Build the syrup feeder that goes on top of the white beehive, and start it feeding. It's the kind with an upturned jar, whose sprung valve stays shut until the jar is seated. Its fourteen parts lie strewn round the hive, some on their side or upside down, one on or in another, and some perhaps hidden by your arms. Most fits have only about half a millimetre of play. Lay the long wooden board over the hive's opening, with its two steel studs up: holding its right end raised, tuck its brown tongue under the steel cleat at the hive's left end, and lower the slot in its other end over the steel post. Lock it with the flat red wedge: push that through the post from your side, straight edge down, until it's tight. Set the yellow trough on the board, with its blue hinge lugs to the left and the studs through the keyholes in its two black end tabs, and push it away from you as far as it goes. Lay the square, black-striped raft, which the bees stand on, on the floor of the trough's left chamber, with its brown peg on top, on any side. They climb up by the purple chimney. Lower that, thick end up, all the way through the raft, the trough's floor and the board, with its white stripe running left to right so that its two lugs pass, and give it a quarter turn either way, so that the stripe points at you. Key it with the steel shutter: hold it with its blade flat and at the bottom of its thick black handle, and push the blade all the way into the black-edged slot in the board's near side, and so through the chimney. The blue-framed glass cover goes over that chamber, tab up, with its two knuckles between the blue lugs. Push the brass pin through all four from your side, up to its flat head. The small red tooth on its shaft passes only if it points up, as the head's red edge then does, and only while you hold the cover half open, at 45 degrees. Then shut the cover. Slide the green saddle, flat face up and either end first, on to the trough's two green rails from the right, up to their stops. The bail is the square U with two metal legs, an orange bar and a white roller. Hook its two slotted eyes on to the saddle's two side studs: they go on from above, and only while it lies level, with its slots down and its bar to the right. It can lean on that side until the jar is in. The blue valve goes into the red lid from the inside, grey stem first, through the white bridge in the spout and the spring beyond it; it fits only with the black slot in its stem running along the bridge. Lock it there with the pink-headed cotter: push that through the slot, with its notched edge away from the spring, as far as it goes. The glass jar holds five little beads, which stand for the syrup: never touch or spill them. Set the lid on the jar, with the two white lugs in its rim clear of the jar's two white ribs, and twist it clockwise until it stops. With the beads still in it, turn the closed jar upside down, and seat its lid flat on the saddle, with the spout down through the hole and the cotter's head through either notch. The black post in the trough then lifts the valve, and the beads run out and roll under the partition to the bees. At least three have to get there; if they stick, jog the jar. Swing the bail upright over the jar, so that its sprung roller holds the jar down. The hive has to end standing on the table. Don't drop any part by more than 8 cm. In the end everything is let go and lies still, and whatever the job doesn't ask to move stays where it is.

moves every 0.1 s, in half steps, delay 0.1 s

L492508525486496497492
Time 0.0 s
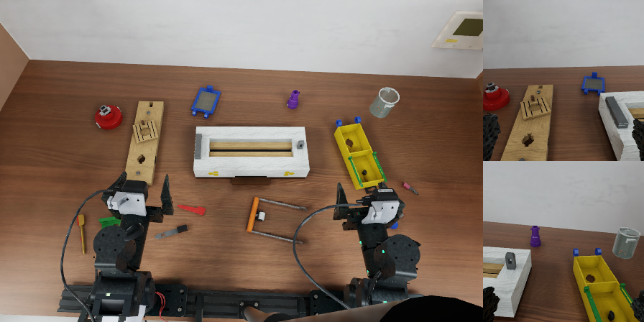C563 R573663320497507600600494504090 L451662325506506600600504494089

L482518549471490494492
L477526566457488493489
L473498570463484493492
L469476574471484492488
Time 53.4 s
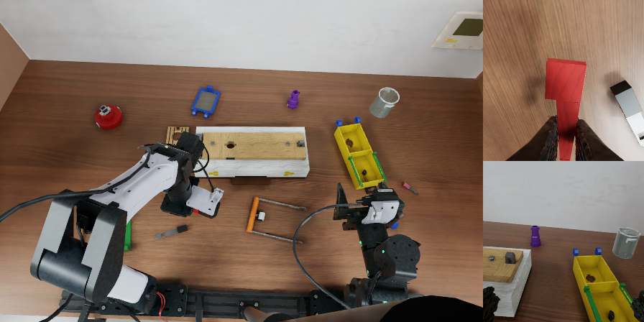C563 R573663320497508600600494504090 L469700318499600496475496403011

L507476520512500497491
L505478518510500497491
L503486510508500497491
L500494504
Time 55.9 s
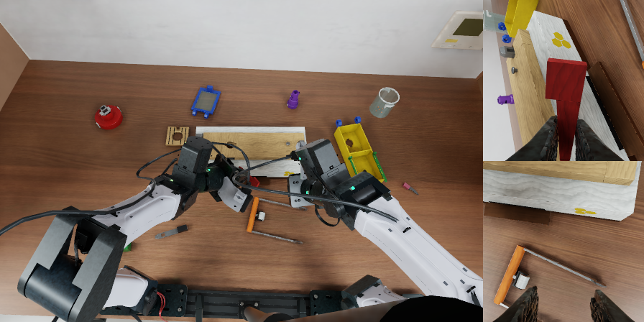C563 R538675323484589543598510517034 L511683336576554537466581452011

R486494503498500506500 L554526476510532473491
R488492505 L552528476508532473491
R490492505 L532534472499524484491
R490490505 L528534472495522488491
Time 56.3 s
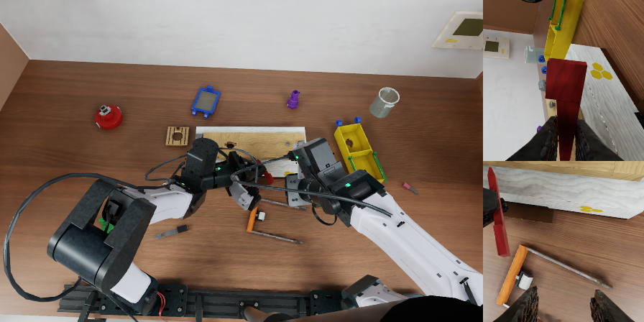C563 R537676323482589541598512517034 L520681338588535533474592470011

R490492505 L531524480499520486491
R492494503 L533522484501520484491
R496498500 L521524486497514490491
L519518491497512492491
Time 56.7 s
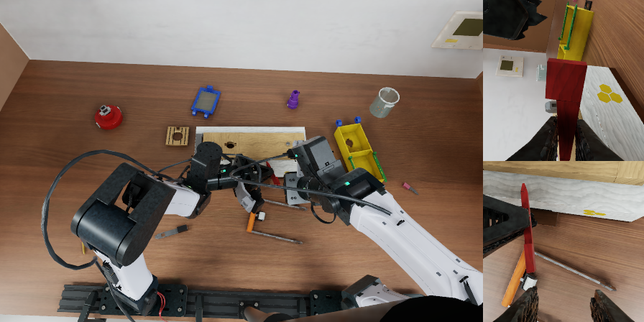C563 R536675324481589541598513516034 L526682336594525525481596478011

L520510497499512492491
L522510498501512490491
L520510499501510490491
L520514497499510492491
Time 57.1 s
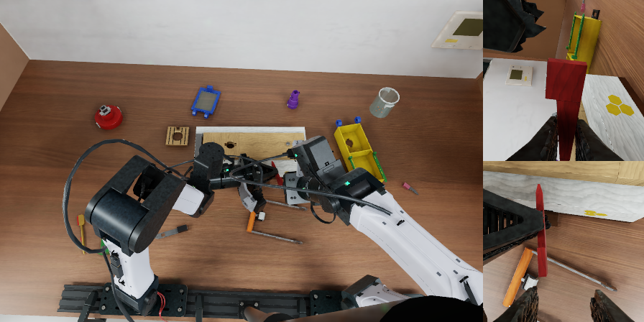C563 R536674324481589541598513517034 L528682336596519521485597482011

L520514497500510494491
L516514499498508494491
L510514497496506496491
L504516496494504500491
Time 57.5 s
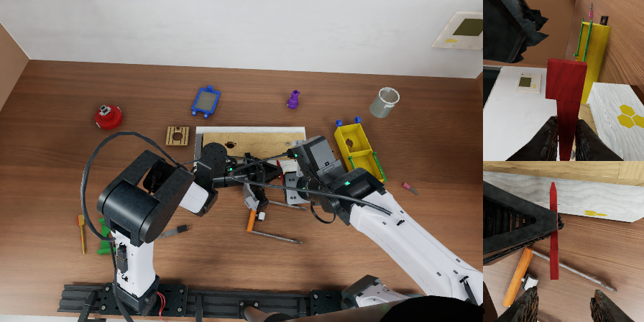C563 R536674324481589542598513517034 L532681337598513518489598486011

L502516496494504500491
L502516498
L502516498
L502514498
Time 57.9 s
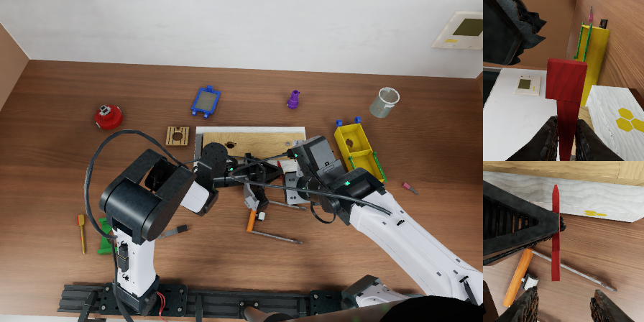C563 R536674324481589541598513517034 L532682336598513516489598485011

L500508500
hold
hold
hold
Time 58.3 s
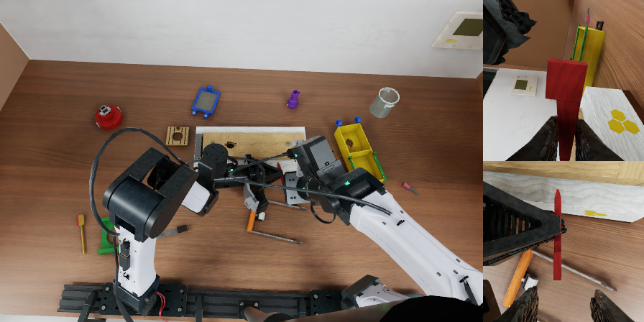C563 R536674324481589541598513517034 L532683336598513515489598484011

hold
R496508502502498500500
R492518507
R491526509
R494538502
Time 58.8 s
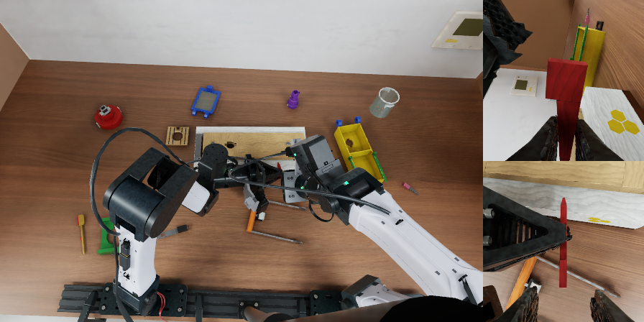C563 R534674326479588544597514518034 L532683336598513515489598484011

R500542498
R504546496496500496500
R506544494494500494500
R508544493494500494500
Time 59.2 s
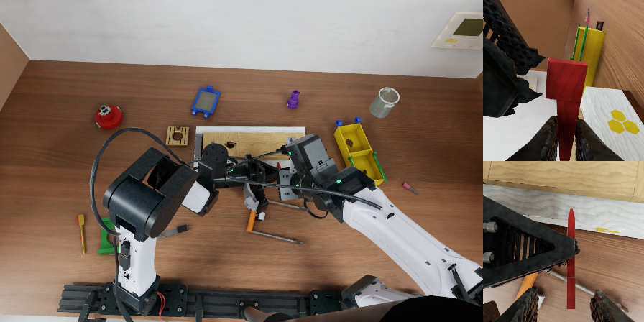C563 R532677328478587545597515518034 L532683336598513515489598484011

R508542493494500496500
R508542493494500496500
R509538491494500496500
R511534489494500494500
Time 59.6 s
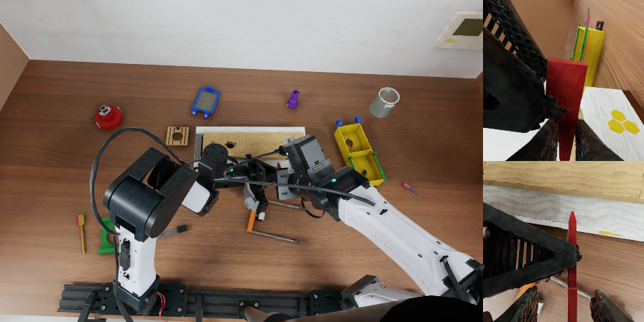C563 R532679329478587544597515519034 L532683336598513515489598484011

R513528487494500494500
R513528489494500496500
R513526487496500496500
R513526487496500496500
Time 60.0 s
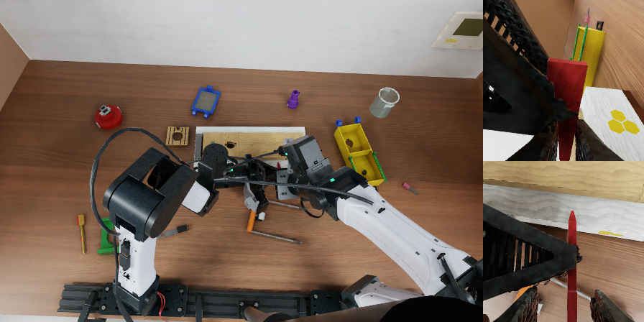C563 R532680329479587544597514518034 L532683336598513515489598484011

R511520491
R506508498
hold
hold
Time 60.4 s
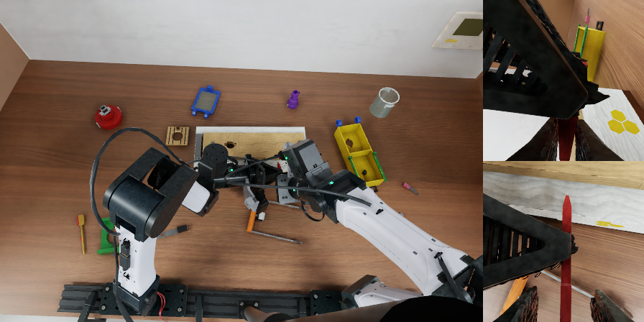C563 R533683327480588542597513519034 L532683336598513515489598484011

R502500500500500500466
R500500500500500500466
R500500500500502500489
R500498500500500500495
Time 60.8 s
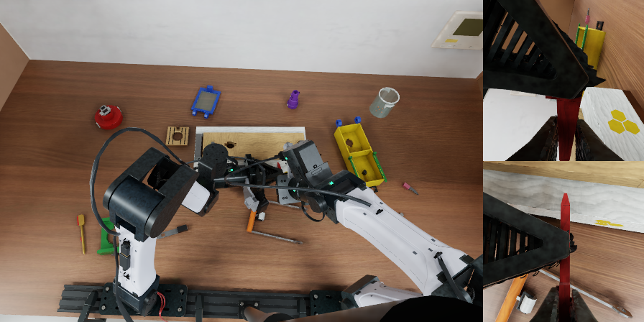C563 R533683327480588542597513519006 L532683336598513515489598484011

R500498500500500500495
R500498500500500500495
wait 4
L500500500500500500518
L500500500500500500518
L500500500500500500514
hold
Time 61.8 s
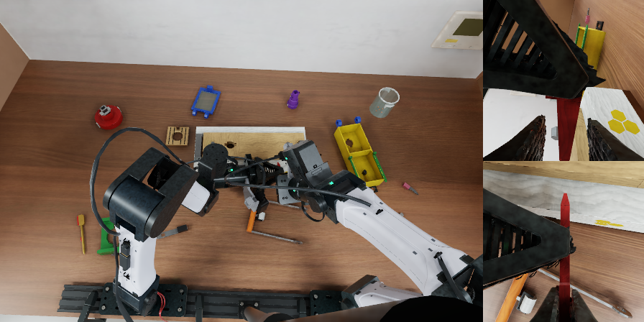C563 R533683327480588542597513519006 L532683336598513515489598484027

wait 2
L488498499
L474498498500498502500
L455496491
L437494487
L428486479494492498500
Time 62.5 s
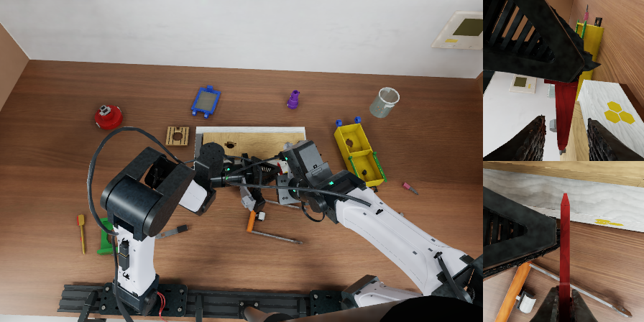C563 R533683327480589542597513519006 L528683337598514517489598483027

L426480473488486497500
R527498514504510494495 L434480475479478493500
R556496526505520486495 L442478480473474492500
R558496528507520485495 L461486487473476494500
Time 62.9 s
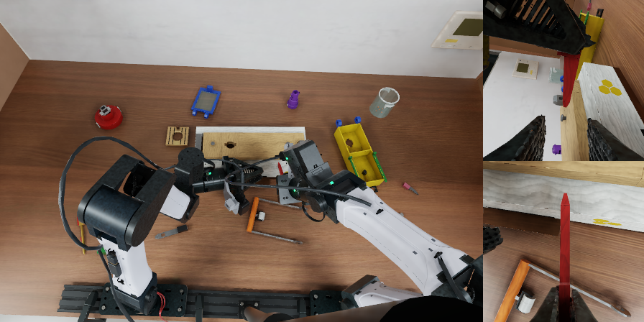C563 R534683328482589542598512517006 L518681335596513524492597477027

R565496537509522481495 L459488491471470492500
R572498547511524479495 L451488494469466492500
R557498540509520483495 L458492495473470494500
R533506546507512487495 L456490497471468494500
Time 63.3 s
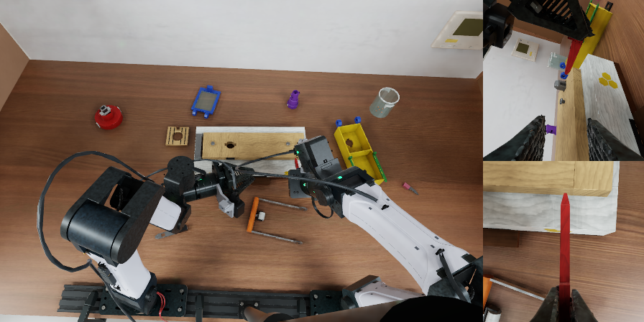C563 R544684331494589545600504506006 L512678333593513533499594465027

R514510553508506493495 L450496496467464492500
R509508543506504496495 L441492494465458490500
R508502525 L437492495463456491500
R505492518 L437492495461454491500
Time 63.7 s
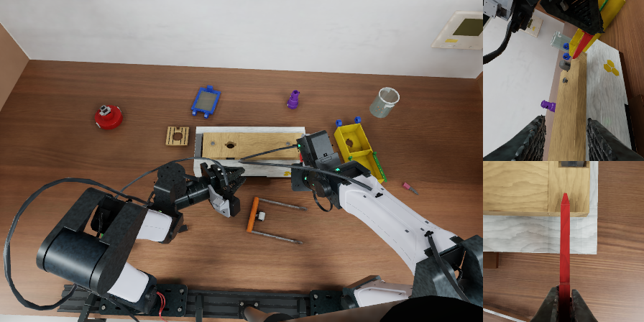C563 R547687336497589546600501503006 L506676332588516545509587452027

R503492518506502498495 L436490497463452491500
R503492518506504498495 L436490497465452488500
R505494514 L434490499467452488500
R505498508 L434494497467452488500
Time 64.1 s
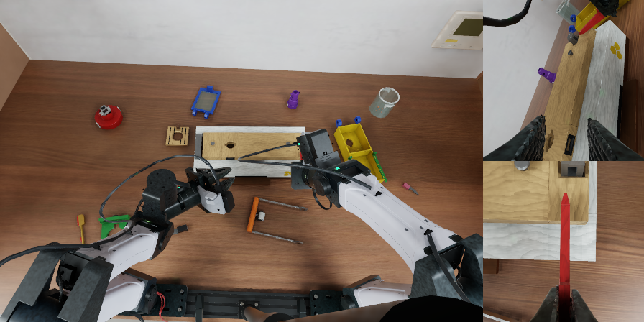C563 R547686338498588548600500503006 L498674331577524559523576439027

R502500504 L434496497467452488500
L434496497467452488500
L434492501469452488500
L436482505471452488500
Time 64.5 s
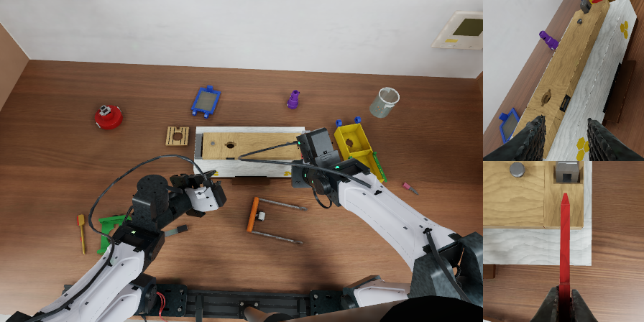C563 R547686339499588548600499502006 L489674329565535568539562431027

L439468510475452488500
L439460512479452487500
L439462510479452487500
L438464506477452488500
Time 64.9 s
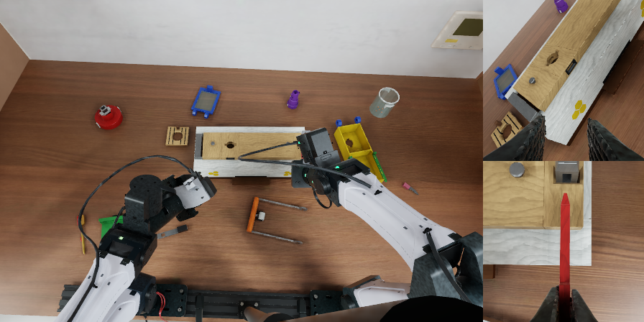C563 R547686339499588548600499502006 L482673327552545572554548431027

L438466506477452488500
L438464506479452489500
L438466504479454489500
L438468502477454490500
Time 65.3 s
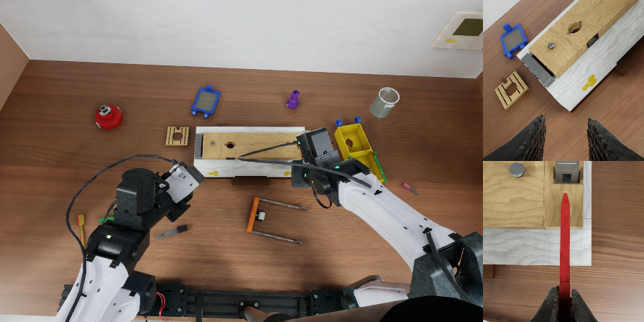C563 R547686339499588548600499502006 L472671327536558573572533438027

L438468502477454490500
L440468500477454490500
L440474500475454492500
L442476498475456492500
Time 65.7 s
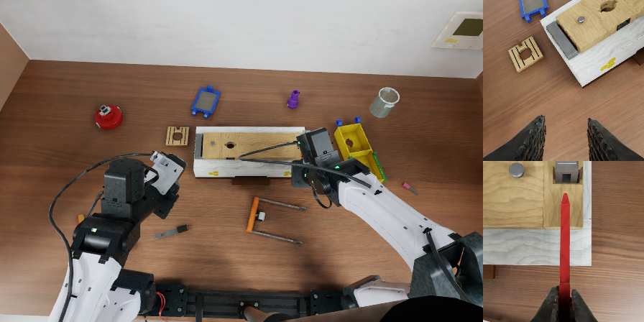C563 R547686339499588548600500502006 L463667325523568569585520451027

L440474498477456492500
L442474496477456492500
L442474496477456494500
L460480499486470497500
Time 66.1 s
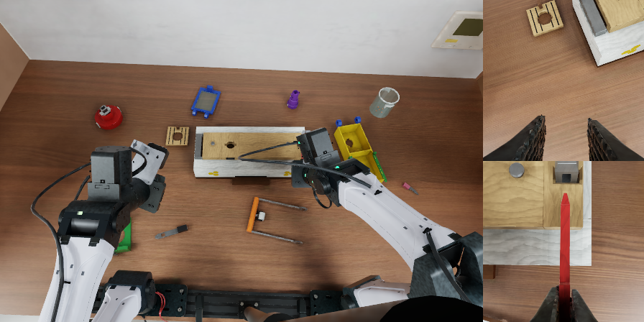C563 R547686339499588548600500502006 L455665324513579560594509468027

L462482499488472497500
L462484495486472497500
L462482497488472497500
L472484498494480498500
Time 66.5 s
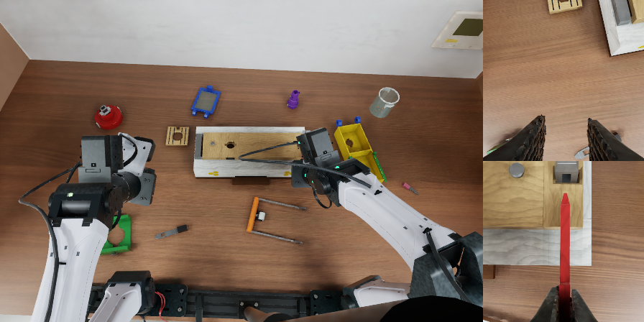C563 R547686339499588548600500502006 L450664323507586551598503481027

L476488496494484500500
L476488496492484501500
L474488496492482501500
L474488496492482501500
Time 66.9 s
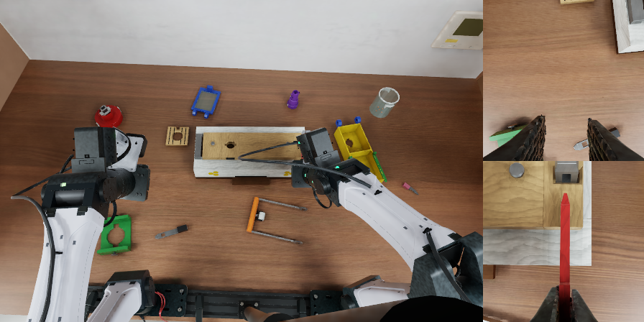C563 R547686339499587548600500502006 L447663323505588547599500489027

L473486494492482501500
L476488496494486500500
L480490497496490502500
L486492497498494504500
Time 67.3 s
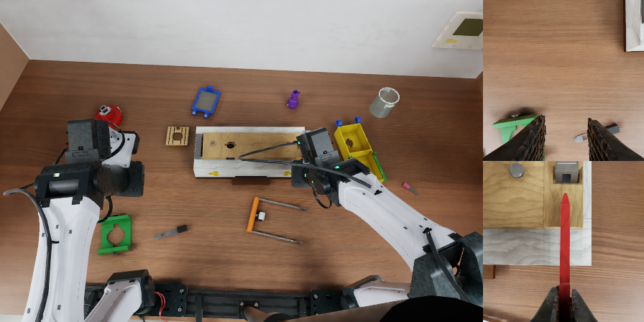C563 R547686339499587548600500502006 L444662323504591542600498496027

L490492497500496504500
L492492497502496504500
L492492497
L492492495
L492492497
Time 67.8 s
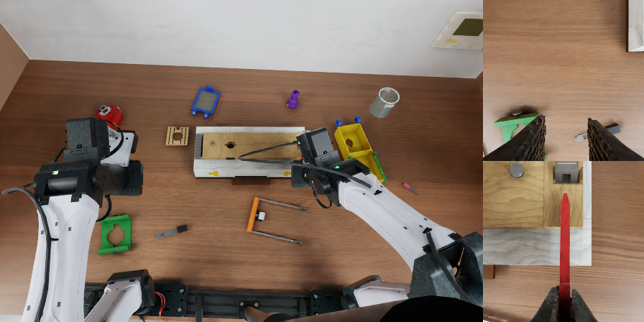C563 R547686339499587548600500502006 L444662323503591542600498497027

L494494496
L496494498
L498496498
hold
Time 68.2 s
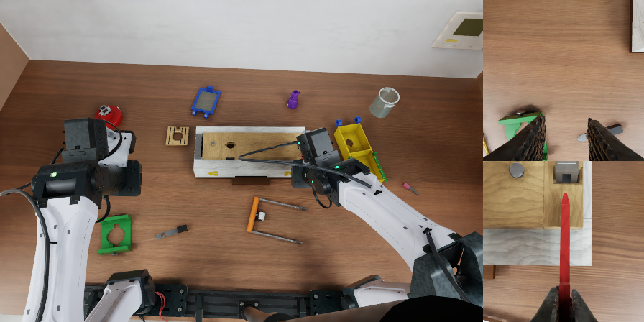C563 R547686339499587548600500502006 L443661322501590543600499498027

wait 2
R500502504
R501504508498498500495
R501506510
R501502514
R501496514
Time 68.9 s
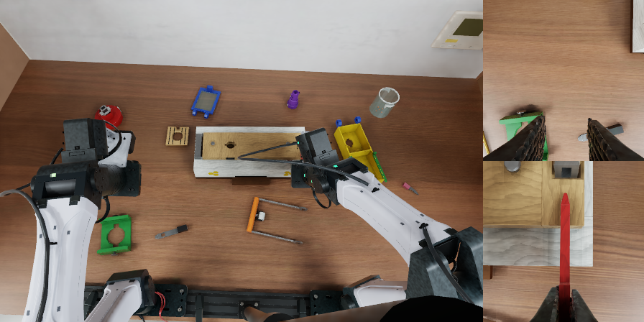C563 R547688339500588547600500502006 L443661322501590543600499499027

R501494510
R501494508
R501494508
R501494508
R500494506
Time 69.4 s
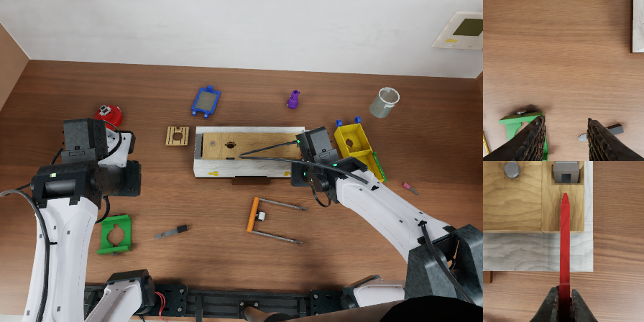C563 R547688340499588547600500502006 L443661322501590543600499499027

R500494504
R500496504
R500496502
hold
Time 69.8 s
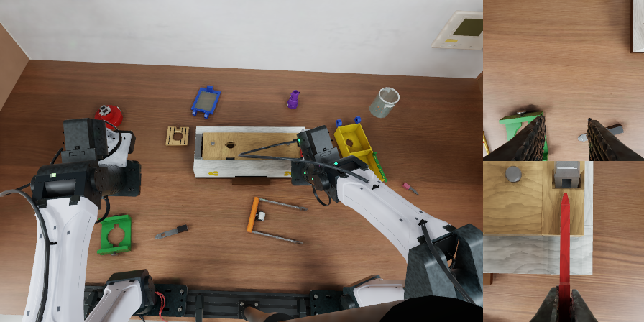C563 R547687340499588547600500503006 L443661322501590543600499499027

hold
hold
R500498502498502502495
R500500504
hold
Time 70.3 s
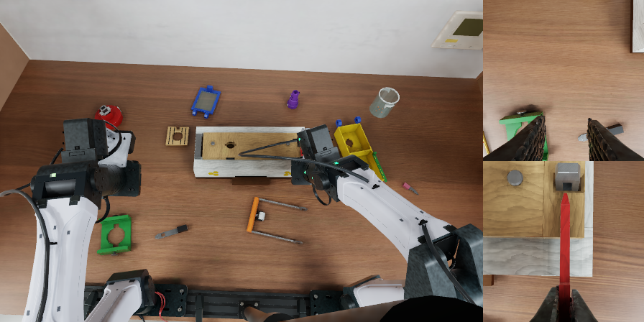C563 R547687341498588548600500503006 L443661322501590543600499499027

R502506498
R502504498
R502504498
R500504498
hold
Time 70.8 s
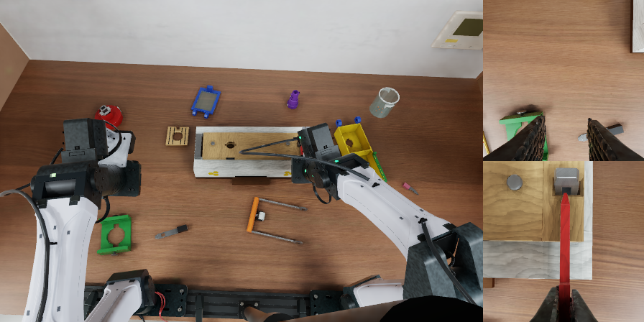C563 R547687341498588547600501503006 L443661322501590543600499499027

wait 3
R498500500
R496500502
R496498504
R496498504
